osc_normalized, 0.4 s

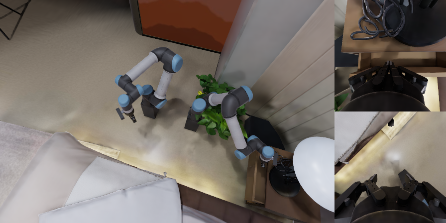R 327 -241 377, 1 1 -100, -64 -77 -1, 85. L 292 889 172, 0 34 -94, 100 -1 0, 1. Camera 734 191 1629, -39 -13 -91, -31 95 0

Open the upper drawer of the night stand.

[0.000, 0.000, 0.000, 0.000, 0.000, 0.000, -1.00, -0.004, -0.074, -0.118, 0.000, 0.000, 0.000, 1.00]
